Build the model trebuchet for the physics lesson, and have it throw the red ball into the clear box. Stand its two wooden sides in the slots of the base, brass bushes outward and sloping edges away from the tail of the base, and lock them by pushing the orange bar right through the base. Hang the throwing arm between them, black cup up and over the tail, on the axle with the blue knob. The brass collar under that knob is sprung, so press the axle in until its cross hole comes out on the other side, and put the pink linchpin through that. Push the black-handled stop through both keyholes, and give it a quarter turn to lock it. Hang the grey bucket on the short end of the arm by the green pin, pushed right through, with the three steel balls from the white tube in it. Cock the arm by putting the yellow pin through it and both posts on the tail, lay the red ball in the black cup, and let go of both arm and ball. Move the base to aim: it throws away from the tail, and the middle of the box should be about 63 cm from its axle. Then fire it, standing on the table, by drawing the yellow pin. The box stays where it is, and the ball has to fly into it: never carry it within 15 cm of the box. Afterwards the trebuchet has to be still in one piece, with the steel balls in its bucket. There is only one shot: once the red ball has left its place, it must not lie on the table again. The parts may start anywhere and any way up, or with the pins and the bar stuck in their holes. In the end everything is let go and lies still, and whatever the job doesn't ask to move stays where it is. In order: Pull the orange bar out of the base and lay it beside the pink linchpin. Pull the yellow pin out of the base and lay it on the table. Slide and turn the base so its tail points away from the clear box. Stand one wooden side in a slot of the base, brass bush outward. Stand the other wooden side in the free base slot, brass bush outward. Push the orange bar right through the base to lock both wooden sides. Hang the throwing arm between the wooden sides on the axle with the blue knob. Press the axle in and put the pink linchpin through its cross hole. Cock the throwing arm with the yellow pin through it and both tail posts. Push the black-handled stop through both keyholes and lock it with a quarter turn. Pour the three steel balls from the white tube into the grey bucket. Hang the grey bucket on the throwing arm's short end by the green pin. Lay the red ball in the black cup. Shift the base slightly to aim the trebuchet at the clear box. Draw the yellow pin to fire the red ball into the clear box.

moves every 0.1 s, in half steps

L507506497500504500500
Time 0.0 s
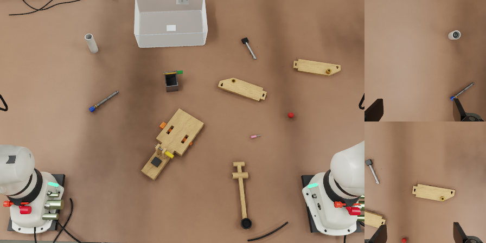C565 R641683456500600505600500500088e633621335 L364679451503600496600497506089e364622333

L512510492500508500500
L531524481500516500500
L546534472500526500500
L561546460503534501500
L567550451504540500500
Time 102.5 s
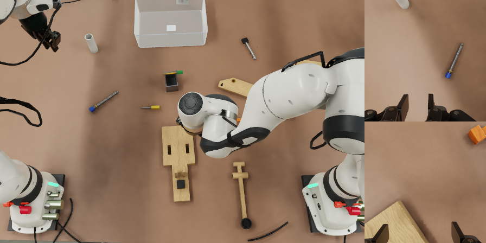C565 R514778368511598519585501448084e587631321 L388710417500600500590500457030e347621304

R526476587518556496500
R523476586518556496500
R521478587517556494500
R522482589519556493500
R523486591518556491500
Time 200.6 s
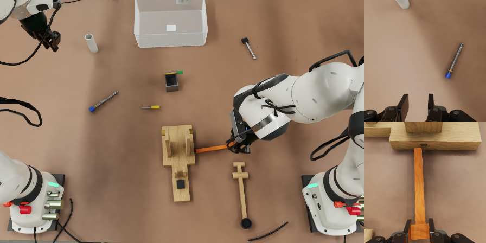C565 R546786355451587492488502599026e598625319 L388710417500600500590500457030e347621304

R499444522511476471490
R495444522511478473490
R500454518511482477490
R505466515510488484490
R511478510509494491490
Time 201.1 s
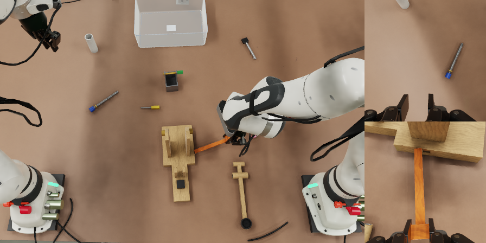C565 R542777358468594489473502596026e605622318 L388710417500600500590500457030e347621304

R514484507507498497490
R513488505505500497490
R515488504506500499490
R515490504506500499490
R515490504506500499490
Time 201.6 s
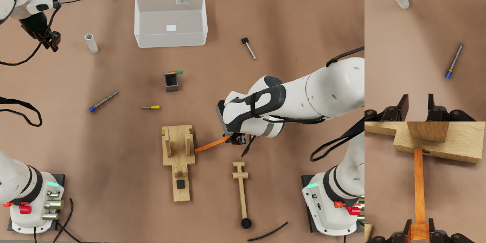C565 R542776359469594490473502596026e606621318 L388710417500600500590500457030e347621304

R514492502
R513494500
R511498499
R506500499
R504502500
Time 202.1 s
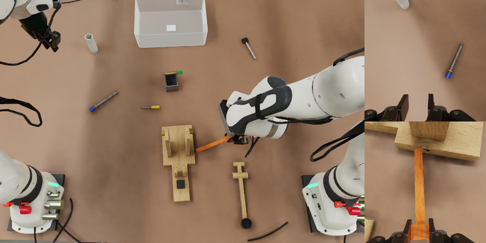C565 R544775359469595491473500596026e609620318 L388710417500600500590500457030e347621304

R501504502
R499504503
R499504503
R499504503
R499504503
R499504503
R499504503
R499504503
R499504503
R497504504
R497504504503500496490
R493504503503502492490
R490504502505502487490
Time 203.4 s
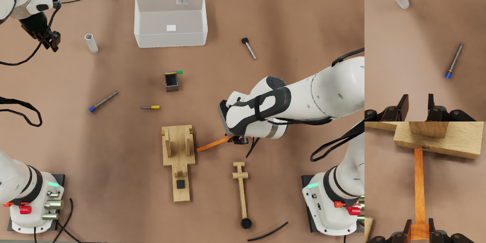C565 R544776359471595492473500596026e608621318 L388710417500600500590500457030e347621304

R491504500506504489490
R492502497504504489490
R496502497504502494490
hold
hold
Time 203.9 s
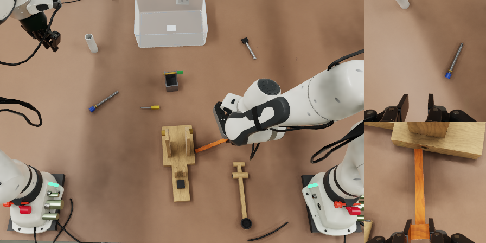C565 R543776359476597494474499596026e607621317 L388710417500600500590500457030e347621304

hold
hold
hold
hold
hold
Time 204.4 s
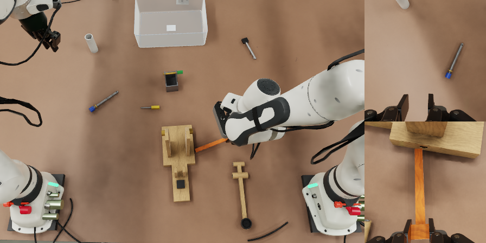C565 R543776359476597495474499597026e606621317 L388710417500600500590500457030e347621304

hold
hold
R502502499
hold
hold
R499502498
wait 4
R495502498
R491502500499500498490
R488500499
R485500501
R485500501
R486500502
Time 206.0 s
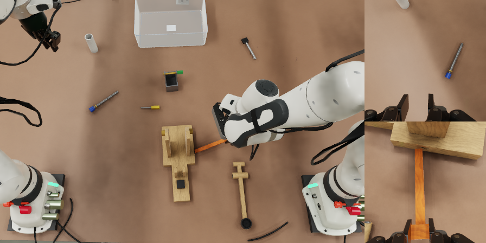C565 R542776359477597495474499597026e606621317 L388710417500600500590500457030e347621304

R486500502
R486500502
R488500503
R490500502
R490500502
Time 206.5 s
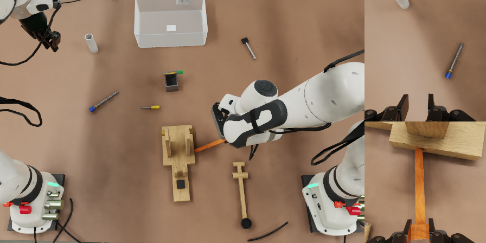C565 R542777359477597495474499597026e605621317 L388710417500600500590500457030e347621304

R489500501
R489498501
R489498501
R491498500
R491498500
R491498500
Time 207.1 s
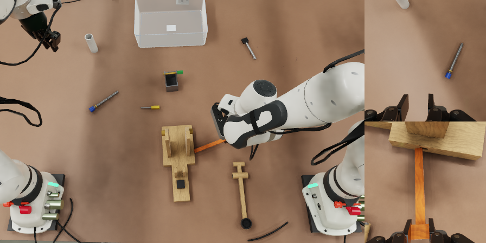C565 R542777359478597495474499596026e605622317 L388710417500600500590500457030e347621304

R491498500
R489498501
R489498501
R489498501
R488494499
R488490499500500500490
R488486499
R488482499
R489482501
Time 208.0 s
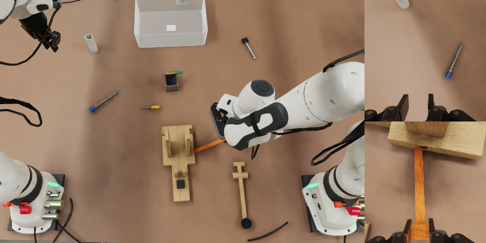C565 R542777359480598496473499596026e605622317 L388710417500600500590500457030e347621304

R487480501
R487480506
R487480510
R486482513498504505490
R487482515498504505490
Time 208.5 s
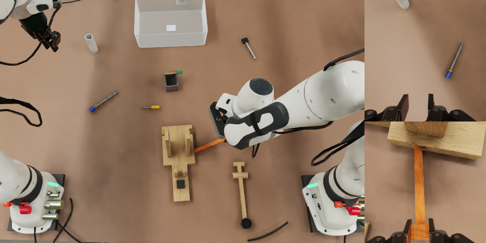C565 R541777360480598495473499596026e605622317 L388710417500600500590500457030e347621304

R487482519500504504490
R486484522
R488490521500502509490
R490496520497502512490
R490504520495502518490
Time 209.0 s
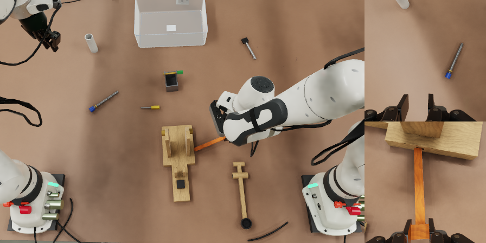C565 R541776361478597494474500596026e604622317 L388710417500600500590500457030e347621304

R491510519497502521490
R495518513496500524490
R494522511495500527490
R494524510495502527490
R493524508497502526490
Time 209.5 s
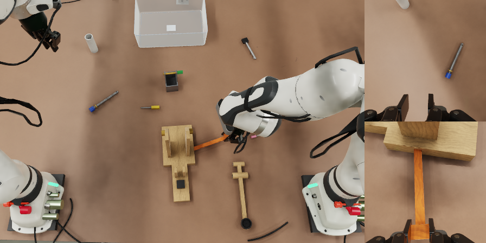C565 R542780362465593490475501597026e600624319 L388710417500600500590500457030e347621304

R491516500498508519490
R490508494501514511490
R489504485502518508490
R489500481502520508490
R486498480503520507490
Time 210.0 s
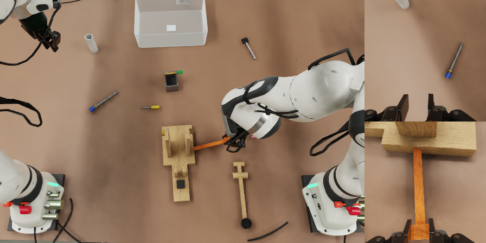C565 R542784359459591492484502599026e598625319 L388710417500600500590500457030e347621304

R486496480503518507490
R484496479504518509490
R483496477504516509490
R483498477504516509490
R483498477504514509490
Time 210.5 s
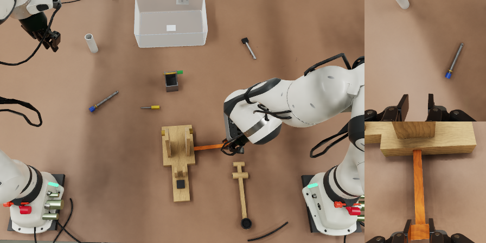C565 R541785355455589497496502600026e596625318 L388710417500600500590500457030e347621304

R485496483505508506490
R489498490505502506490
R492500493505498506490
R494500501504492505490
R494498505504488503490
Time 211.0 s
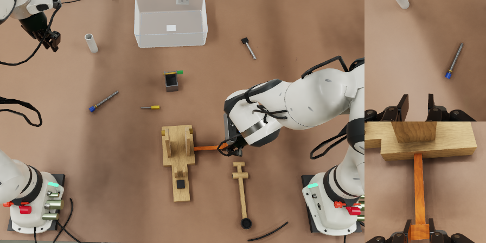C565 R540785354454589499498500600026e595626317 L388710417500600500590500457030e347621304

R494496507502488504490
R493496503503492505490
R493496499501498506490
R493496499501498506490
R493496499501498506490
R495496498501498506490
R495496498501498506490
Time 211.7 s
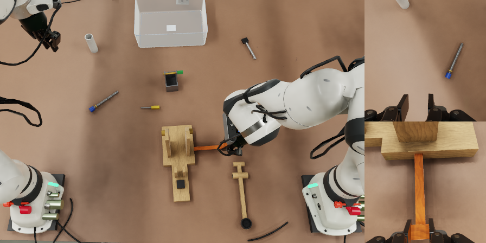C565 R540786354454589498495500600026e595626317 L388710417500600500590500457030e347621304

R495496498501498506490
R495496498
R495496498
R495494498
R496494497
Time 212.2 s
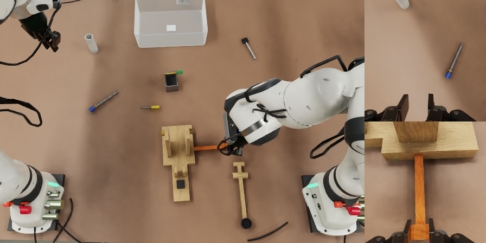C565 R540786354453588498495500600026e595626318 L388710417500600500590500457030e347621304

R496494497
R496494497
R496494497
R496494497
R495492498500500496490
R492488497500500491490
R490492502499496494490
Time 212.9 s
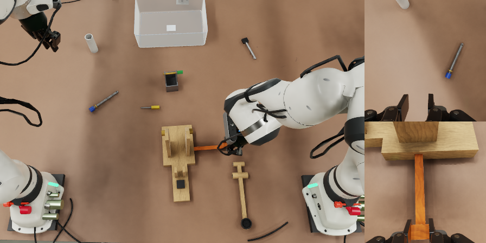C565 R539786354453588498495500600026e595626318 L388710417500600500590500457030e347621304

R487498506500492500490
R487504500500498504490
R487510495500504509490
R483504488500508504490
R482496484499510498490
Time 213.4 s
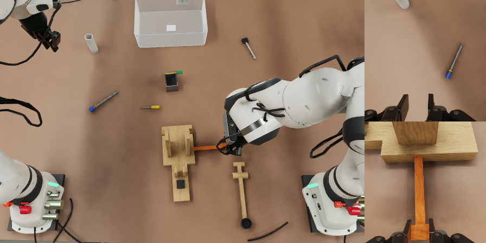C565 R539786355451587498495499600026e594626318 L388710417500600500590500457030e347621304

R478490491500504491490
R476486496500500487490
R472490502501494493490
R469496506500490500490
R486508502500498504490
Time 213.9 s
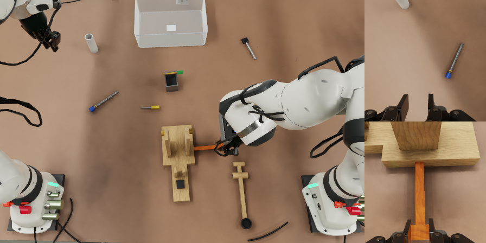C565 R536785354453588497494500600026e594627317 L388710417500600500590500457030e347621304

R485512496499502507490
R489510496499504507490
R497506495501506497490
R503500492502510490490
R501500497502506490490
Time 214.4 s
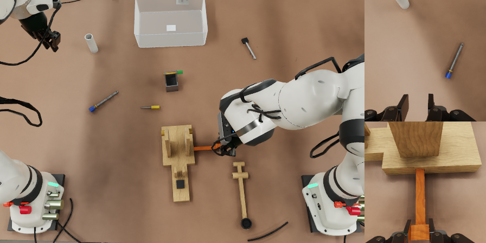C565 R533785354449586497495500600026e593627318 L388710417500600500590500457030e347621304

R500500500502502490490
R500500500500500491490
R500500500500500491490
R502500499500502491490
R504502500501502493490
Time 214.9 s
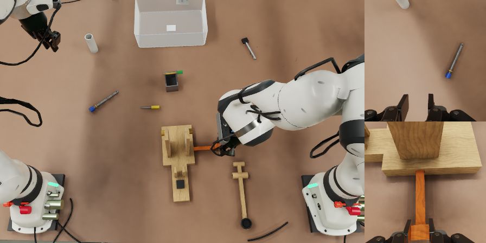C565 R532785354450586497494500600026e592627317 L388710417500600500590500457030e347621304

R506502499501502493490
R507502501501502493490
R507502501501502493490
R507502501
R507502501
